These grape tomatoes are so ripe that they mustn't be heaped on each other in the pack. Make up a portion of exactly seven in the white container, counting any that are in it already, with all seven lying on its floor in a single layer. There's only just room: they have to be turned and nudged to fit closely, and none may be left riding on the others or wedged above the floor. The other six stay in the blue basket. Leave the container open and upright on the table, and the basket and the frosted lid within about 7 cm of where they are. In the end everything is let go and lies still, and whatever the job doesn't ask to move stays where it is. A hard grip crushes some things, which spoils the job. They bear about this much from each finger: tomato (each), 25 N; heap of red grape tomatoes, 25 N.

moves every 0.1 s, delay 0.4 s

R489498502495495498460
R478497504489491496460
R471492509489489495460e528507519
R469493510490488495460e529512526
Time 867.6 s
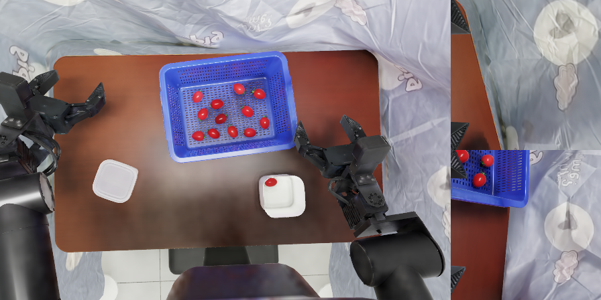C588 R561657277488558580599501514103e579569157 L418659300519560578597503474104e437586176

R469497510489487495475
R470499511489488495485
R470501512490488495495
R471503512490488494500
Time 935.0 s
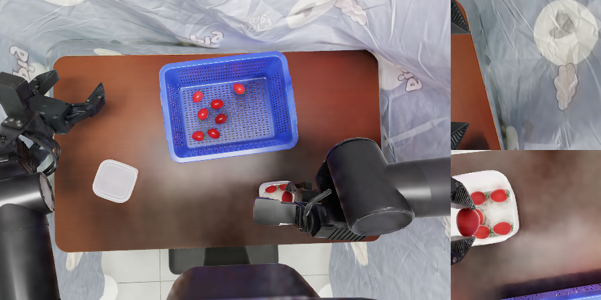C588 R547668222499600500505500600036e610565241 L418659300519560578597503474104e437586176

R503501493500494500500
R501500495500496500500
R501500497e496498508
Re496498507
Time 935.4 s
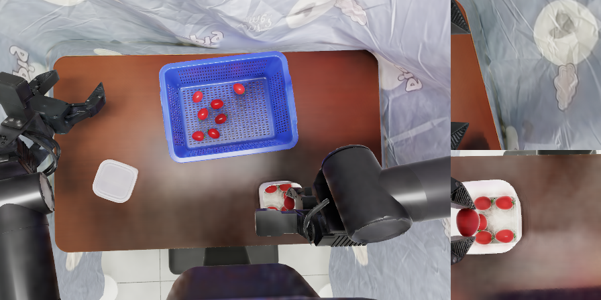C588 R548668219500600500496500600036e609565244 L418659300519560578597503474104e437586176

R501501502
hold
hold
hold
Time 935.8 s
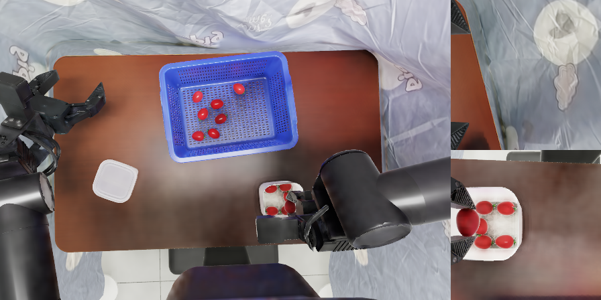C588 R548668218500600499492501600036e608565246 L418659300519560578597503474104e437586176

hold
R491509499
R483518498
R478525497
R481525497
R486518498
R492516498
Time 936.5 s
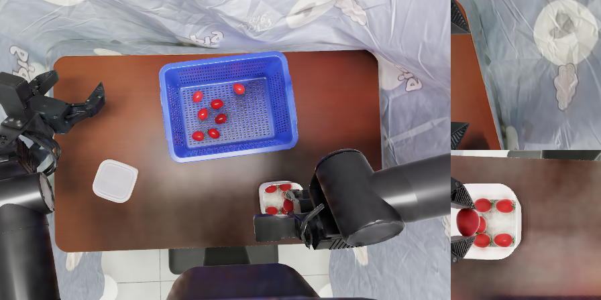C588 R545672218500600500492500600036e604567247 L418659300519560578597503474104e437586176

R495517499
R498516498
R499512497
R499509498
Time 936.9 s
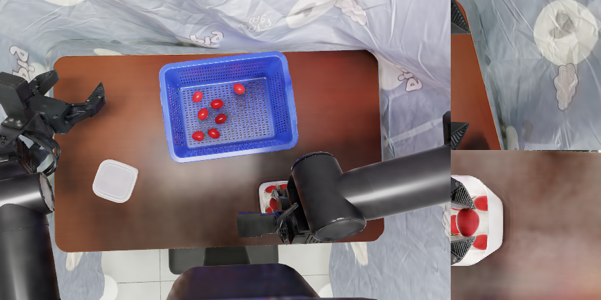C588 R539680218500600500492500600036e597572247 L418659300519560578597503474104e437586176

R499508498
R499507499
R500507498
R500507498
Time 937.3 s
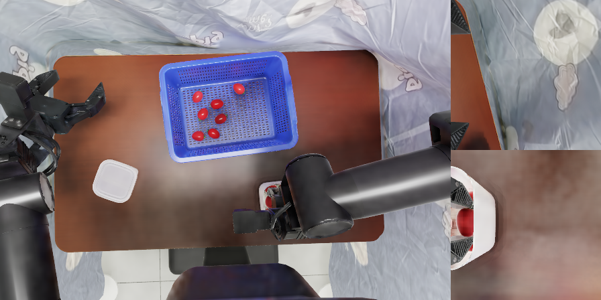C588 R538685218500600500492500600036e595574246 L418659300519560578597503474104e437586176

R501505498
R501503498499500500514
R500502499499500500508
R500501500500500500505
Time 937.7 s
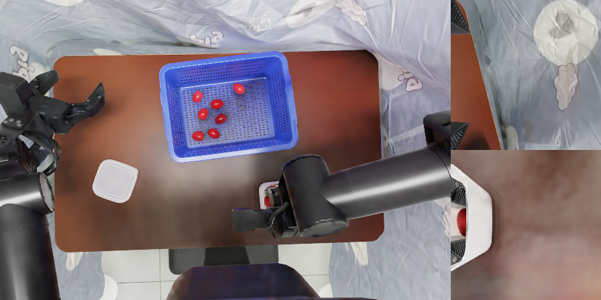C588 R538688218500600500492500600036e594575246 L418659300519560578597503474104e437586176

hold
hold
hold
hold
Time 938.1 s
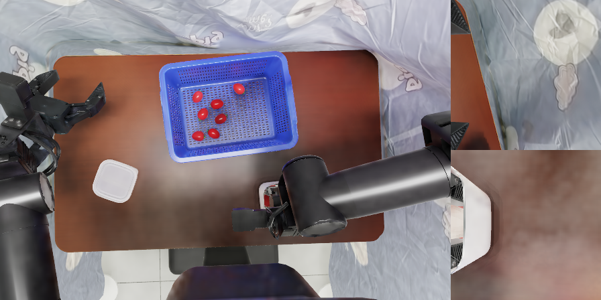C588 R538689217500600499492501600044e593575246 L418659300519560578597503474104e437586176

R502487500
R503474500
R505460502
R506452503
R495464516501506501506
R484481528501512502506
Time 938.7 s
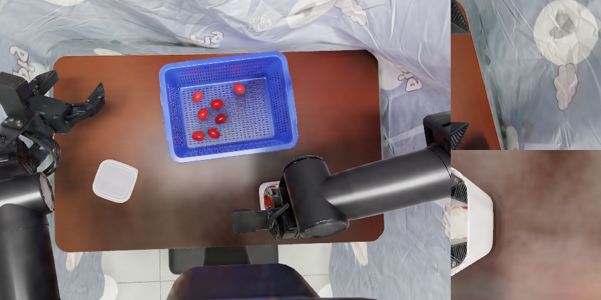C588 R539684217500600499492501600043e595574246 L418659300519560578597503474104e437586176

R481489532501513503505
R483491531500513502500e498494510
R482492532500514502500e495494512
R481493535501513502500
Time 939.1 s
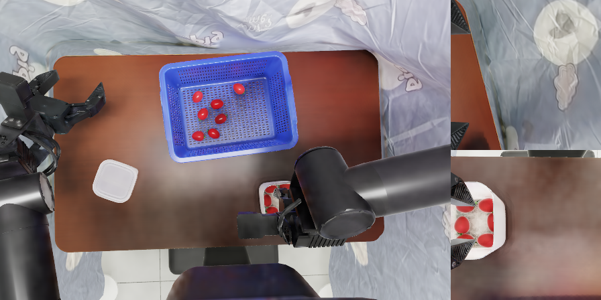C588 R537670221499600499500501600047e600570247 L418659300519560578597503474104e437586176

R481493534501512501500
R480494534501513501500
R480494533500513501500
R481496532500513501500
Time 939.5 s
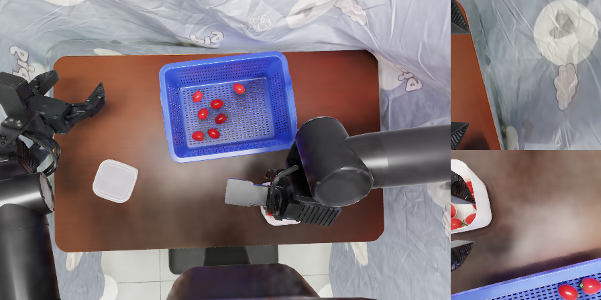C588 R530667232496600498518502598049e599569250 L418659300519560578597503474104e437586176

R479498535500513501500
R481498532500512501500
R481500533501513500500
R480503533500513500500
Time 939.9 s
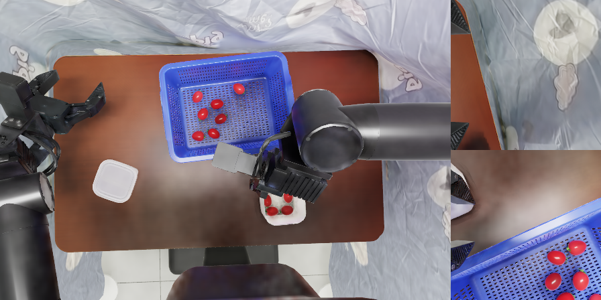C588 R523665244495600499535503594049e595569253 L418659300519560578597503474104e437586176

R480504531500512500500
R481506531500513499500
R481510530499514499500
R482511529500513499500
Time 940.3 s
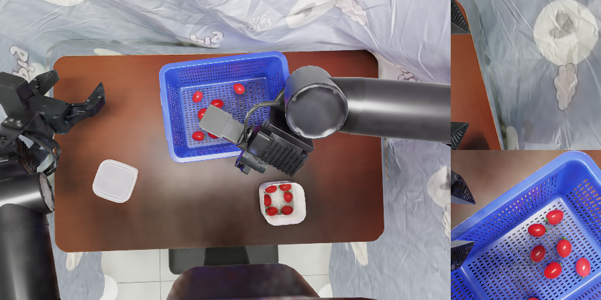C588 R515665256495600499551503586049e589570256 L418659300519560578597503474104e437586176

R484515526500512499500
R485518522500512499500
R488517519499511499500
R491513512499508499500
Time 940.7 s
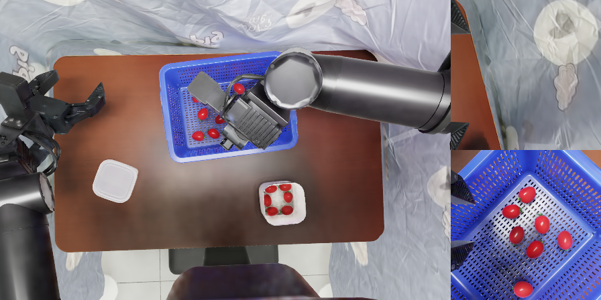C588 R508669268496600500566503575049e581571258 L418659300519560578597503474104e437586176

R493512509500507499500
R495512506500506499500
R496511503499506499500
R496508503499505500500
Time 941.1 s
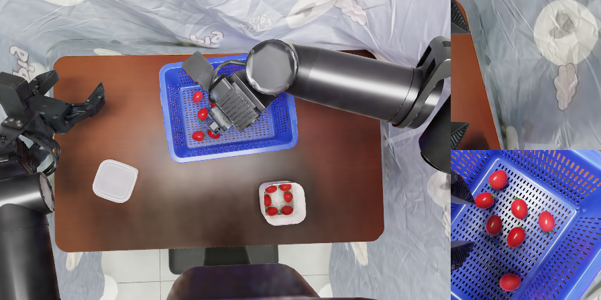C588 R503675276498600500576502564049e573573259 L418659300519560578597503474104e437586176

R496507502500504500500
R497506503500504500500
R497506502500504500500
R498506502500504500500
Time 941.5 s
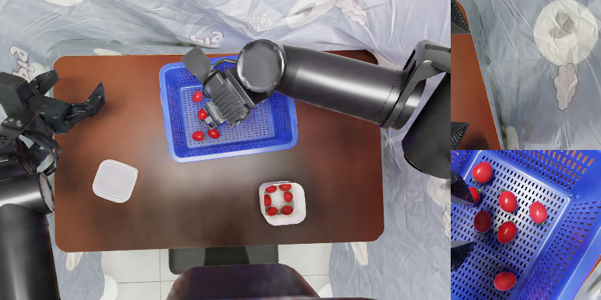C588 R502680278499600500581501558049e569574258 L418659300519560578597503474104e437586176

R498505501
R498502500
hold
hold
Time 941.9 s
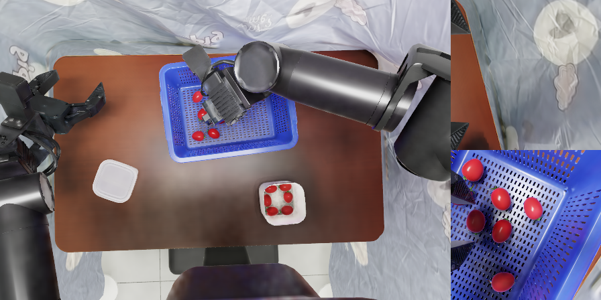C588 R501682279500600500584500554049e567575258 L418659300519560578597503474104e437586176

hold
R499509499499499500500
R498517498499498500500
R500520498
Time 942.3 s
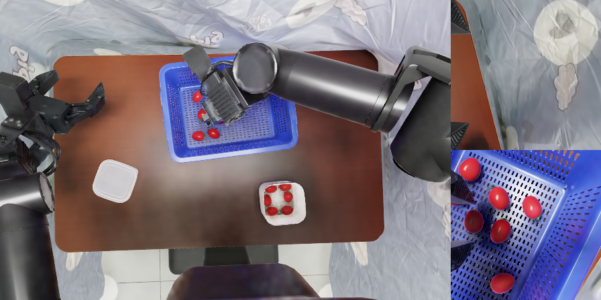C588 R501683279499600500585500553049e565575257 L418659300519560578597503474104e437586176

R501519500
R502514500
R501510499
R500505498500500500492
R500502498500500500492
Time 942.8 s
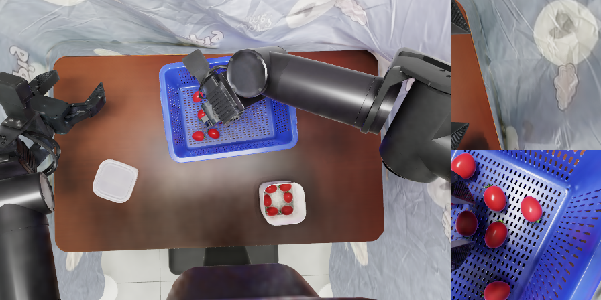C588 R500690279499600499584501555049e561575257 L418659300519560578597503474104e437586176

R501501498500500500484
R502501499500500499487
R502501499500500499491
hold
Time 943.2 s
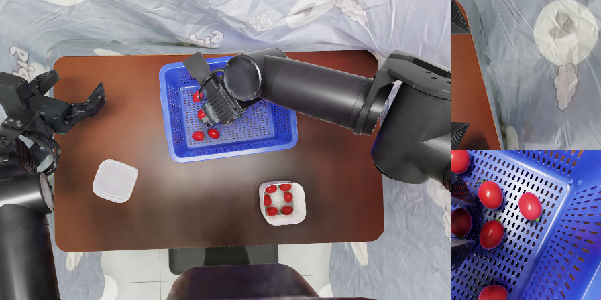C588 R500692279499600499584501555044e559576257 L418659300519560578597503474104e437586176

hold
hold
R501485499500500500506
R502470498
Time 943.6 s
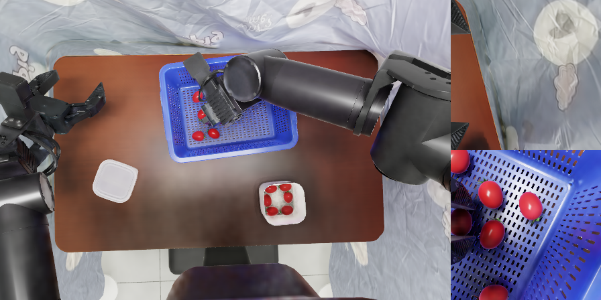C588 R500692279500600500584500555035e561576257 L418659300519560578597503474104e437586176

R505457495500492502500
R508450490500484504500
R516452484501482504500
R522457478502482503500
R524472473502484502500e537496491
R522482473501487502500e530498489
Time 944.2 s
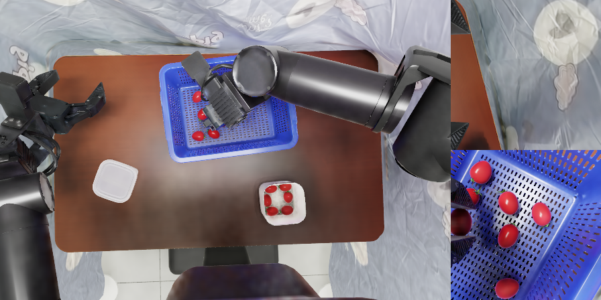C588 R503677274499600498577502564035e571574258 L418659300519560578597503474104e437586176

R521487472500489502500
R513492484500493501500
R514497482500492500500
R518497477501490501500
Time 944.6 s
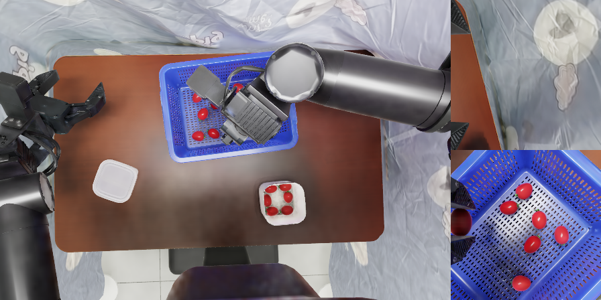C588 R512665264496600499561503579035e585571257 L418659300519560578597503474104e437586176

R524497470501488500500
R515498480500493500500
R513500480500492500500
R519501477501490500500
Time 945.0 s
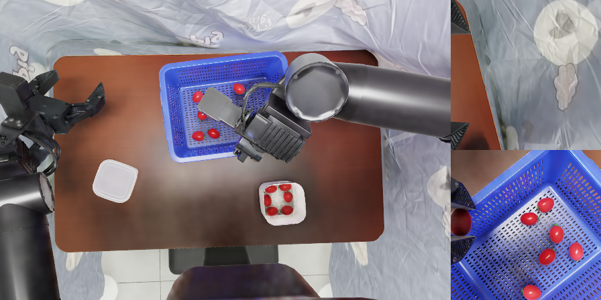C588 R518663256495600500550503587035e592570254 L418659300519560578597503474104e437586176

R524502468500488500500
R515501480499493500500
R514502480499492499500
R518504477501490499500
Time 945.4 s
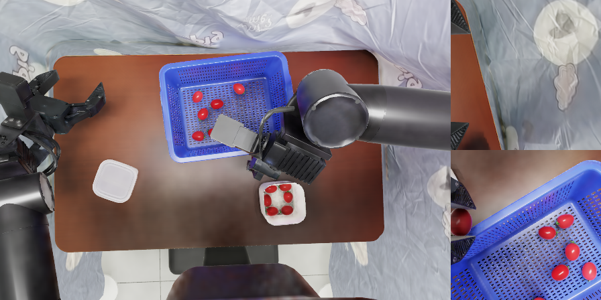C588 R525663247495600500538502593035e598568251 L418659300519560578597503474104e437586176

R524504469500488499500
R515502478499493499500e508493501
R514503480500492499500e506493502
R517505482502490499500
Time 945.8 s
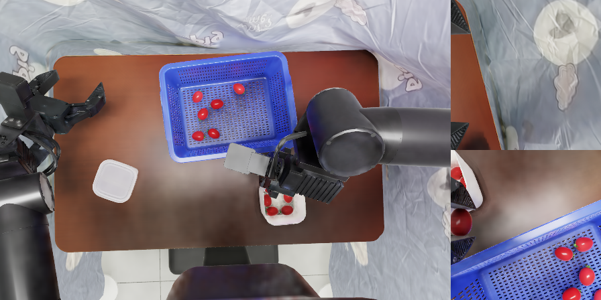C588 R532664239496600500525501597035e603567248 L418659300519560578597503474104e437586176

R520504474499490499500
R516503480499492499500
R512502485500493499500
R509502488500494499500
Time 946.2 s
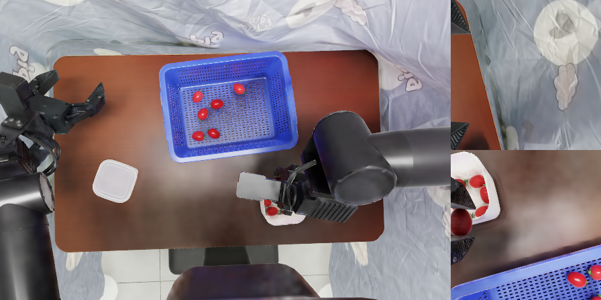C588 R539666230497600500513500599035e606565247 L418659300519560578597503474104e437586176

R508502490500494499500
R507501493501495499500e498496507
R505500494500496500500e498496509
R503501497500496500500
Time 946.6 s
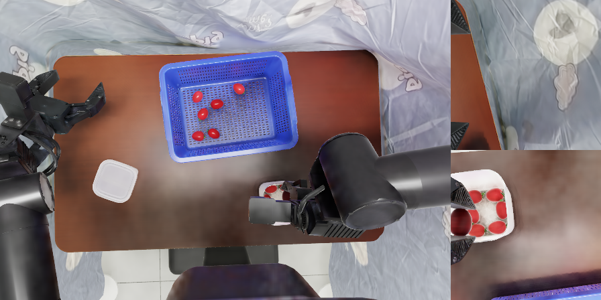C588 R544667222499600499502501600035e608564246 L418659300519560578597503474104e437586176

R503501498501497500500
R503501496501497500500
R503500495500497500500
R502500496
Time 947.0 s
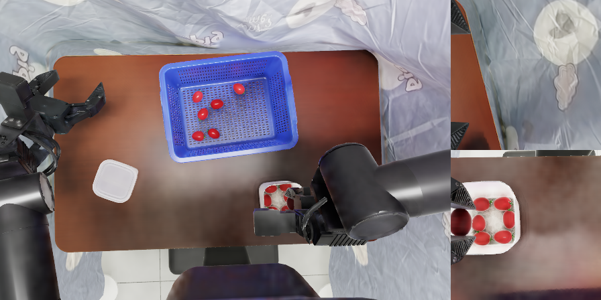C588 R547668220500600499496501600035e607564247 L418659300519560578597503474104e437586176

Re497498505
R499499502e497498505
R499500504
R499500503
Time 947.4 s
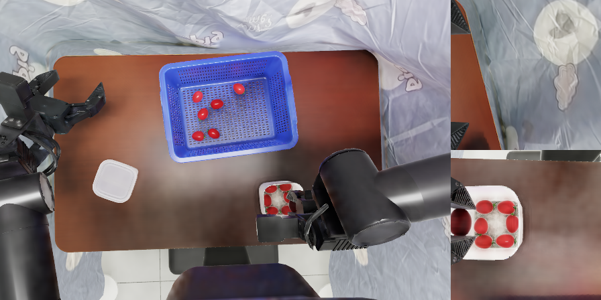C588 R548668218500600499493501600035e607564248 L418659300519560578597503474104e437586176

hold
hold
R494514501
R490527501
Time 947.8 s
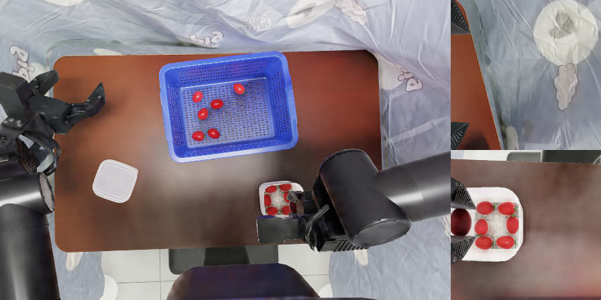C588 R548668218500600499493501600035e606564249 L418659300519560578597503474104e437586176

R491525497
R495522496
R495521497
R497519497
R497515496
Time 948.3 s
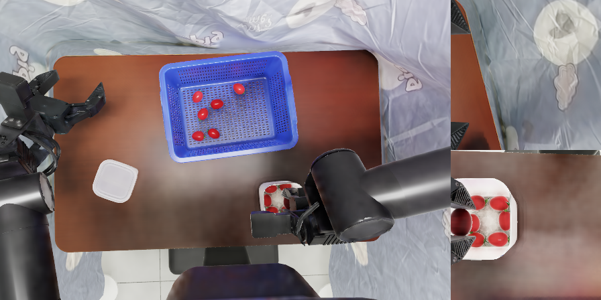C588 R545675219500600500493500600035e603566249 L418659300519560578597503474104e437586176

R498512497
R499509497
R500507498
R500507497
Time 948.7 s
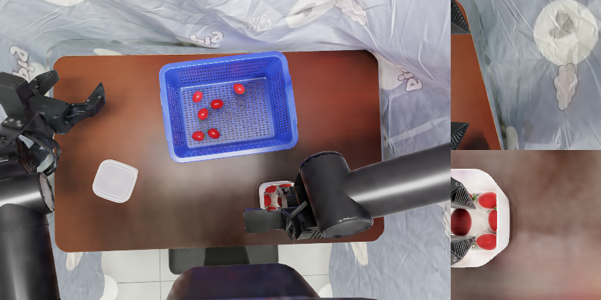C588 R543683219500600500493500600035e599570249 L418659300519560578597503474104e437586176

R500507497
R500507497
R501506498
R500505498500499500514
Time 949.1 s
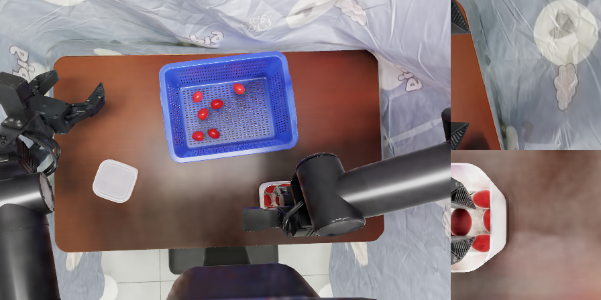C588 R543686218500600500493500600035e597571248 L418659300519560578597503474104e437586176

R500503498500499500508
R500501497499500500506
R501501498
hold
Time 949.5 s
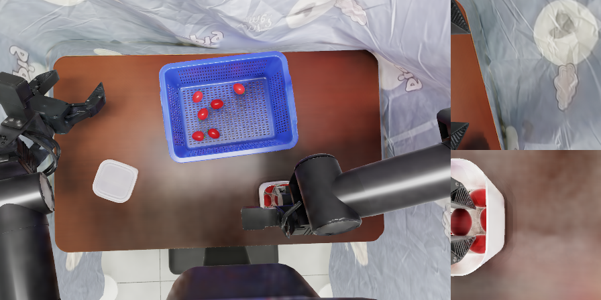C588 R543688219500600500492500600037e596572248 L418659300519560578597503474104e437586176

hold
hold
R501487499
R501474499
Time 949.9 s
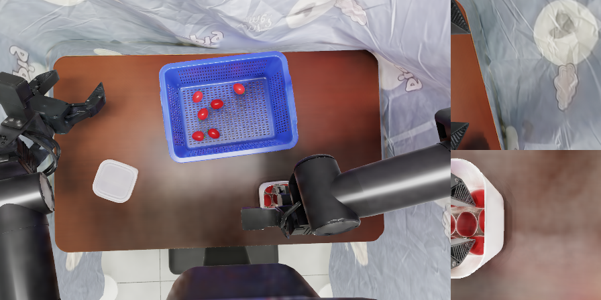C588 R543689218500600499492501600043e597572248 L418659300519560578597503474104e437586176

R500459502
R500451503
R511451504501506504512
R522454505500512507512
R533456505499515506510
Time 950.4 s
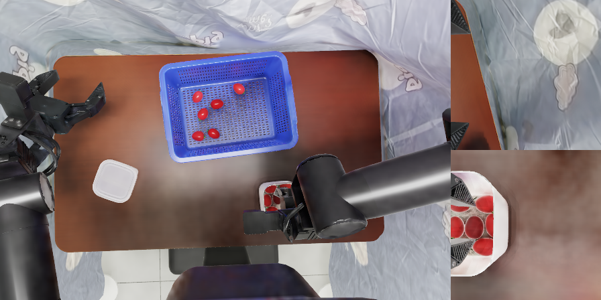C588 R544680217501600499492501600043e601568248 L418659300519560578597503474104e437586176

R533455505500515507500
R520472503500509504500e536462470
R509489500500503500500
R499499502
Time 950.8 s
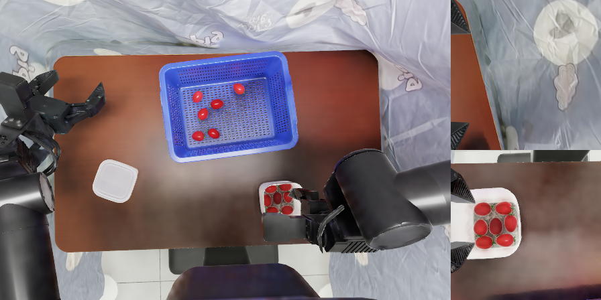C588 R551661218493600498505502600054e615556244 L418659300519560578597503474104e437586176

hold
hold
hold
hold
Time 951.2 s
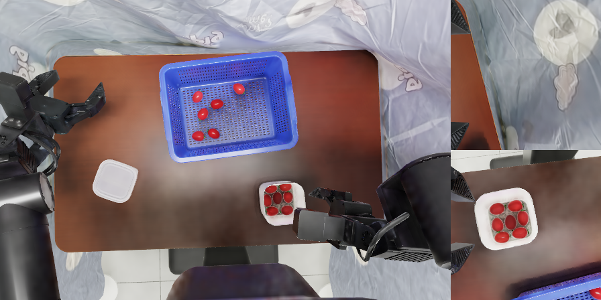C588 R556654219490600500513502599055e626545236 L418659300519560578597503474104e437586176

hold
hold
hold
hold
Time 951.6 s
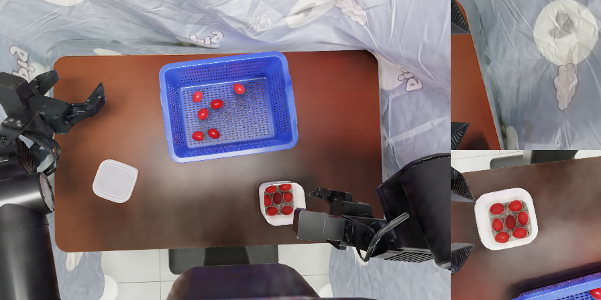C588 R556654219490599499513502599055e626545236 L418659300519560578597503474104e437586176

hold
hold
hold
hold
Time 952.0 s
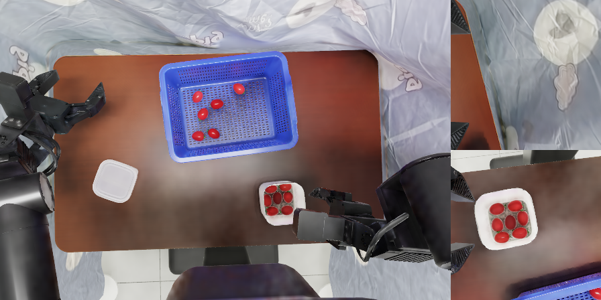C588 R556654219490599499513502599055e626545236 L418659300519560578597503474104e437586176

hold
hold
hold
hold
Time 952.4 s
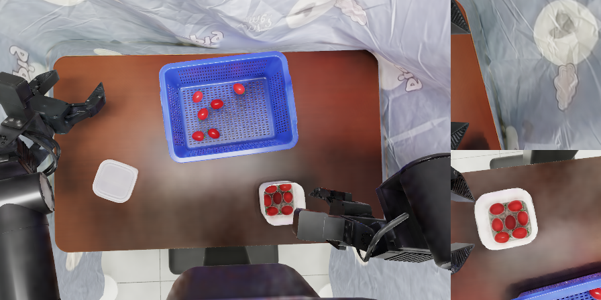C588 R556654219490599499513502599055e626545236 L418659300519560578597503474104e437586176

done
